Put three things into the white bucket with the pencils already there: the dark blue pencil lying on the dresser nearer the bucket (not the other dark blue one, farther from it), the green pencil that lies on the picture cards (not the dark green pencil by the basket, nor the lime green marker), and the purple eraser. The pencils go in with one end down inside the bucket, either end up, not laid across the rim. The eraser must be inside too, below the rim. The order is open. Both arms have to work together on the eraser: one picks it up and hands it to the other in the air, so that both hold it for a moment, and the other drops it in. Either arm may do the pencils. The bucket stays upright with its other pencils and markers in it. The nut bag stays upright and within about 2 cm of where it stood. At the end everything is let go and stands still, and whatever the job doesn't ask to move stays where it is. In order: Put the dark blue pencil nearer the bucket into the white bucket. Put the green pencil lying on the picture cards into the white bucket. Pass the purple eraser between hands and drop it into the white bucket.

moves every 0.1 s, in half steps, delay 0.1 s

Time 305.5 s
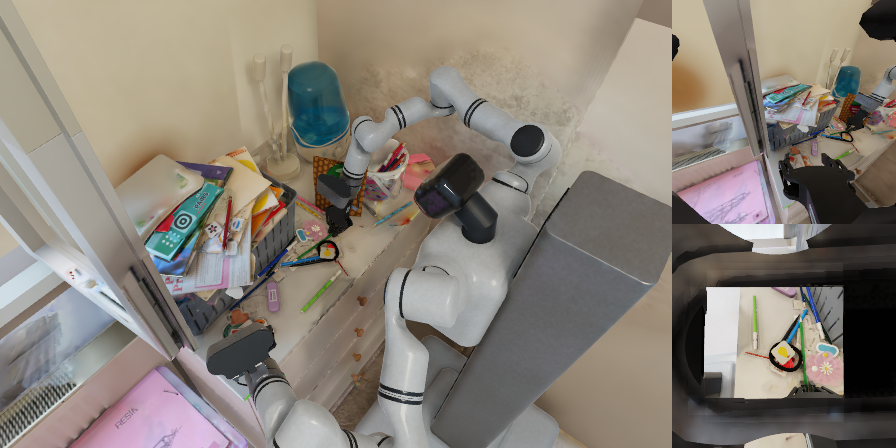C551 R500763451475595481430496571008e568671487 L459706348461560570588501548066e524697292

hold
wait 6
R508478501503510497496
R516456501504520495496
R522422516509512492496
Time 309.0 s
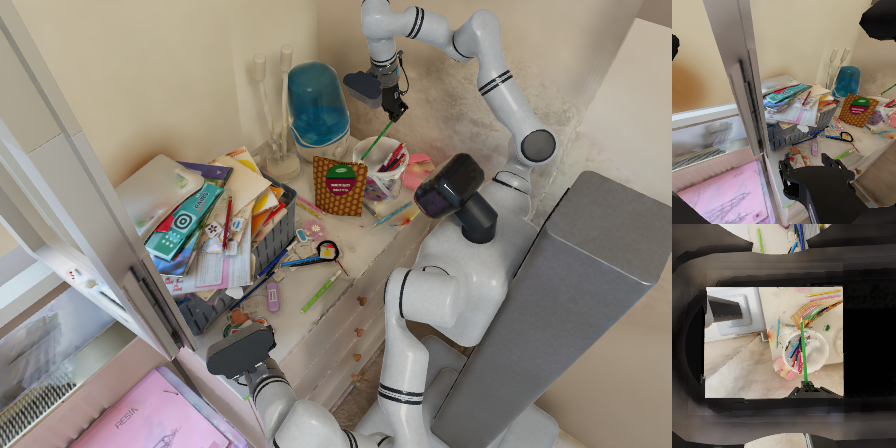C551 R541693493522595522431500572005e571629476 L459706348461560570588501548066e524697292

R539486561515502486496
R524492535509502490496
R522510535510502489496e501498498
R530524550514502483496e499506504
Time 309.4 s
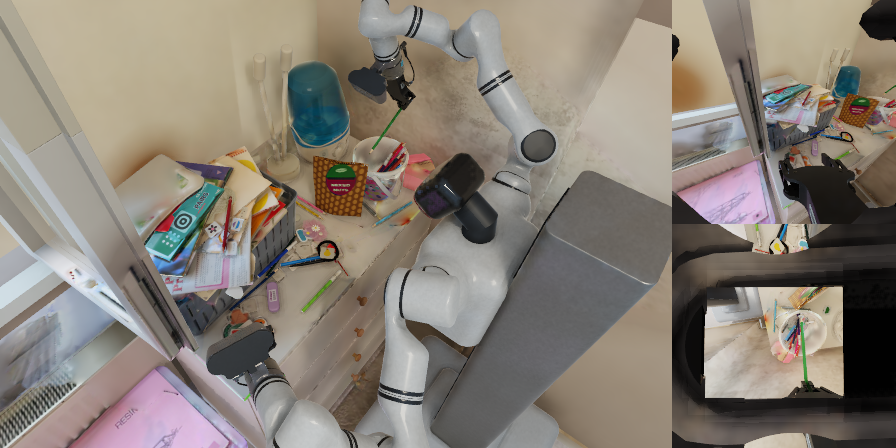C551 R547691503531590530431500572005e571629476 L459706348461560570588501548066e524697292

R529526547515502486496
R510544522513502485496
R490562499511500485496
R485560489508498488496
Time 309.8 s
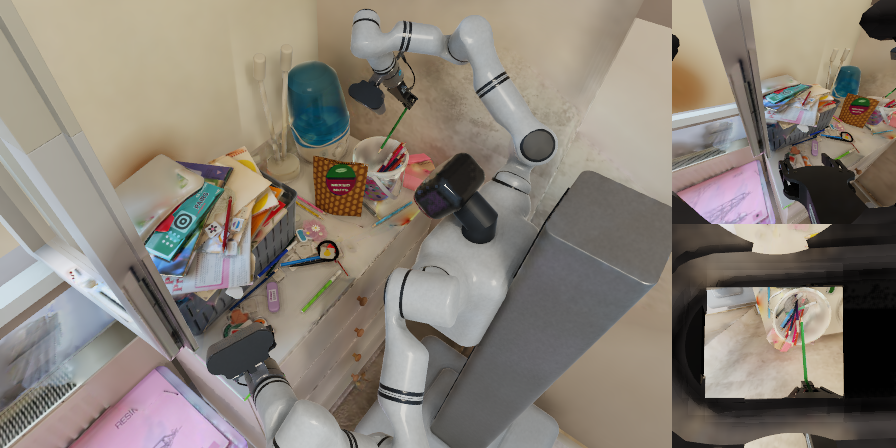C551 R551698509541583538433499574005e568632476 L459706348461560570588501548066e524697292

R482556484507498490496
R478554483507500490496
R479552481507498492496
R489532490504500495496e478534495
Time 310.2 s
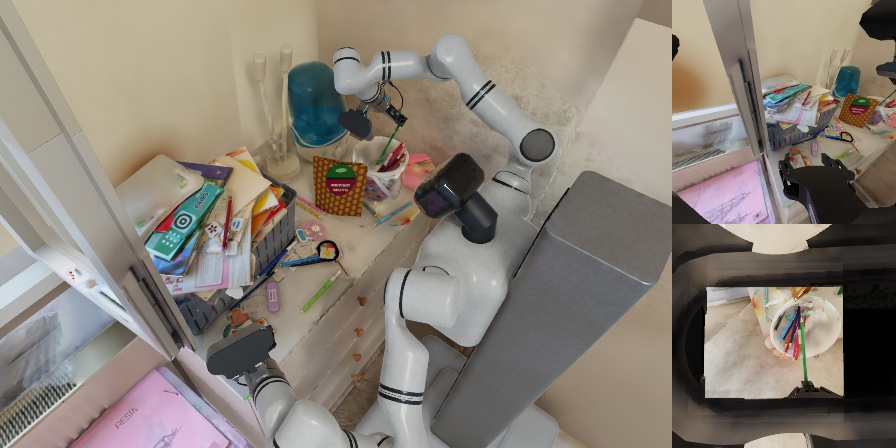C551 R547709506547577543432500574005e560640473 L459706348461560570588501548066e524697292

R492526491501500496496e482532496
R494526492504500495496
R491528489
R490522493503500497496
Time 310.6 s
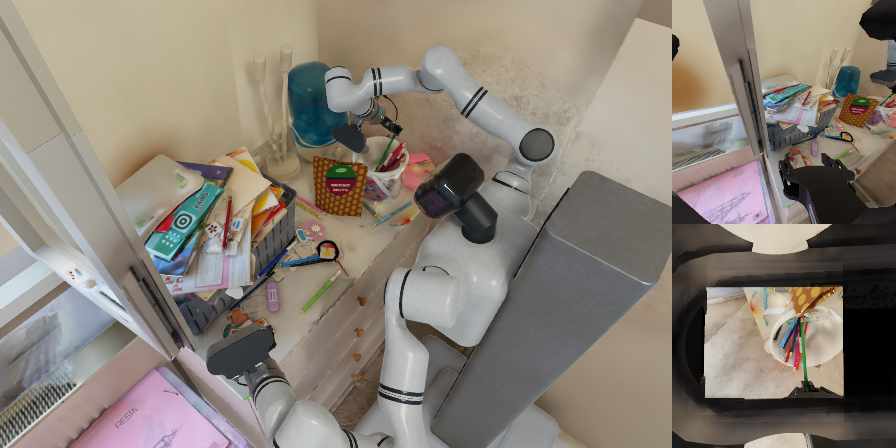C551 R545715504549575545432500573005e555646471 L459706348461560570588501548066e524697292

R493518496
R494516494
R495514496503500499496
R495512496
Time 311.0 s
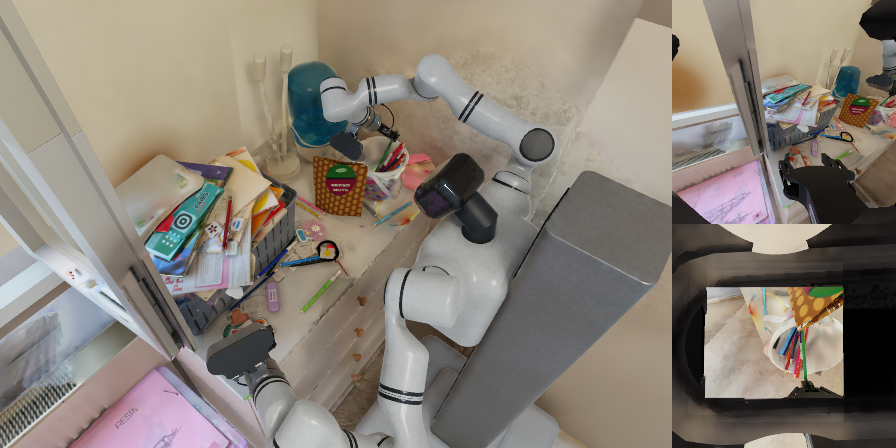C551 R543718503550573546432500573005e553649468 L459706348461560570588501548066e524697292

R494514494501500496496
R497510497e492520493
R499504497500500500515
R502502501500500500515
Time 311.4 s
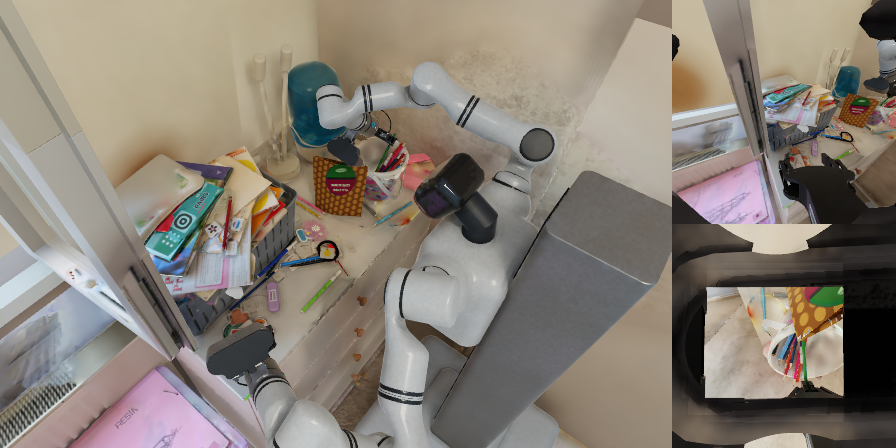C551 R542720502551572547432500573007e551652467 L459706348461560570588501548066e524697292

R500500500500500500512
hold
hold
hold
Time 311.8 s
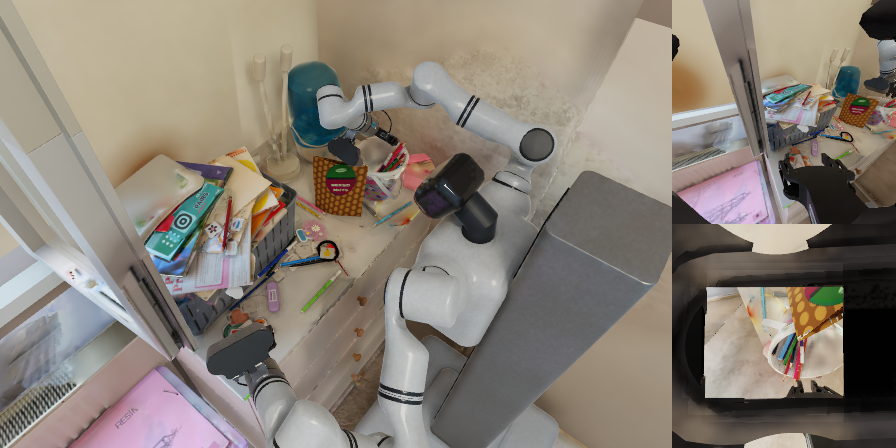C551 R543720502551572547432500573020e551652467 L459706348461560570588501548066e524697292

hold
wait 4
R493474489497500503500 L503516511502502501494
R484448478494498506500 L505532523501506503494
R485458482496498507500 L503524518
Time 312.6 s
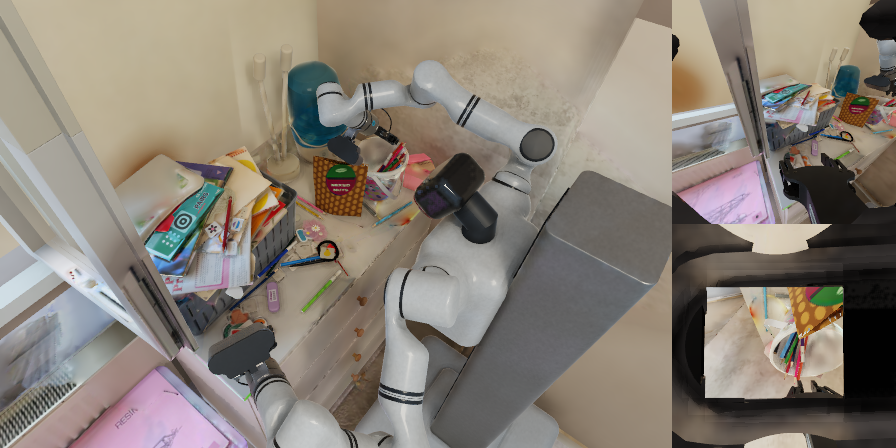C551 R542717501550573546432501573020e552651467 L459709349462560571589501546063e525699293

R482476471487496513508 L502530526504504501491
R475480454477494520508 L507546538505508504491
R481480469482496515505 L508534528504506501495
R482484471484498516507 L503534528504506501492
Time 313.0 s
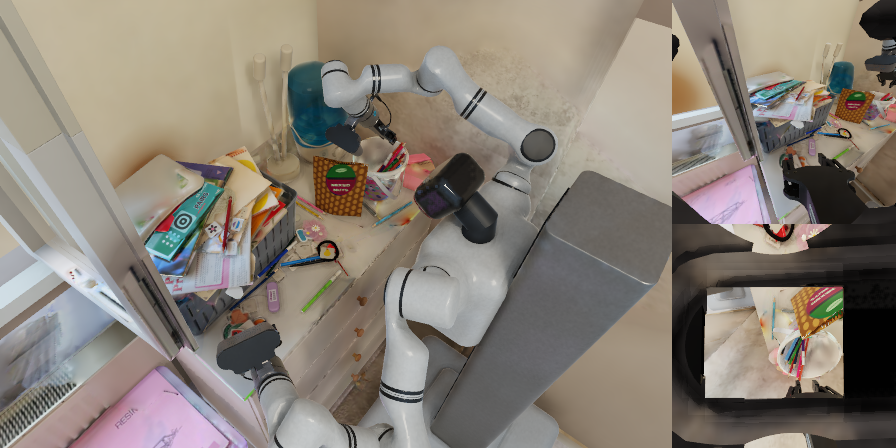C551 R538712494542582539430502571027e555644468 L460716355465558574591502542053e526705298

R474486456477494520506 L505548537504508506493
R481488469482496515500e526464510 L507538532506506502500
R483488469482496517507e530464512 L507538532504506501500
R473484453476494522507 L507548538504508506500
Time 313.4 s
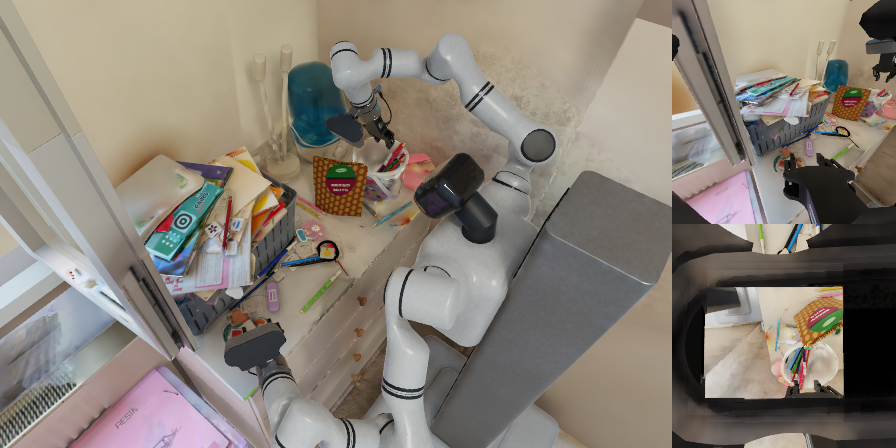C551 R534709487531591528427503569034e559638471 L461724361467555577593503537047e528712303

R481486467484498518500 L507536530504506501500
R483490469484498516507 L505536531504506499500
R476488457477494520506 L507548538505510504500
R483488467482496515500 L507538530506506502500
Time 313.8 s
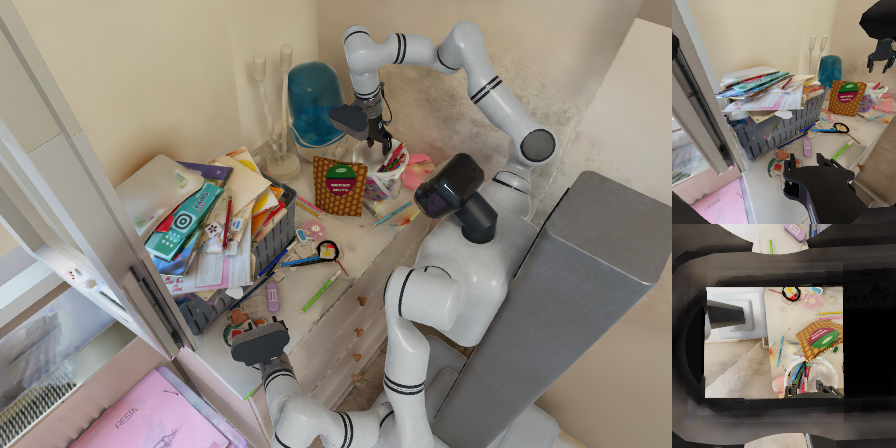C551 R529707478517597516424503565043e565634475 L463733368471553580595506531047e530717309

R485488470482496515500 L507536532506506502500
R477486455476494522500 L506548540505510504500
R481488467482498515500 L507538530504506501500
R484490472485498514500 L506534527504504501500
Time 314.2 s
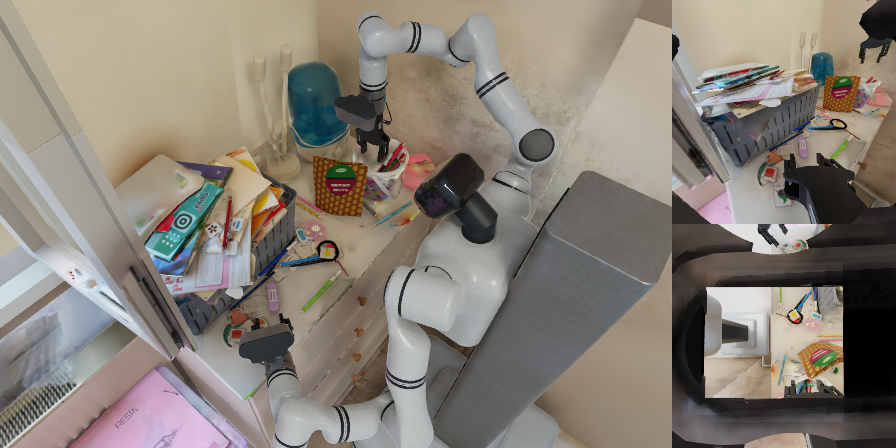C551 R525704470505600502422502562045e571633479 L464742374474550583596507526047e532721316

R480490464482496517500e530494518 L505538531503506503500
R483488467482496515500 L507538532504506501500
R492492485489498509500 L502520520e505498497
R492494485491498508500 L501514517502502501500e505496491
